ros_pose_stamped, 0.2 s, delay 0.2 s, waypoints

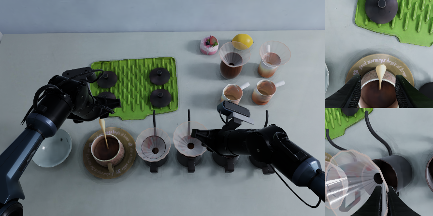R 255 -71 146, 29 42 -86, -10 -88 -47, 5. L 321 240 162, 23 5 -97, 23 -97 0, 40. Camera -1 6 862, 44 6 -90, 5 -100 -4
right_pose: {position: {x: 0.2548, y: -0.0710, z: 0.1456}, orientation: {x: -0.960, y: 0.086, z: -0.131, w: 0.232}}
right_gripper: {position: 0.0046}
left_pose: {position: {x: 0.3208, y: 0.2396, z: 0.1624}, orientation: {x: -0.987, y: -0.115, z: -0.116, w: 0.014}}
left_gripper: {position: 0.0405}

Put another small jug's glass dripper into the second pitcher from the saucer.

right_pose: {position: {x: 0.2547, y: -0.0719, z: 0.1199}, orientation: {x: -0.960, y: 0.088, z: -0.123, w: 0.234}}
right_gripper: {position: 0.0000}
left_pose: {position: {x: 0.3212, y: 0.2391, z: 0.1622}, orientation: {x: -0.987, y: -0.113, z: -0.114, w: 0.012}}
left_gripper: {position: 0.0403}
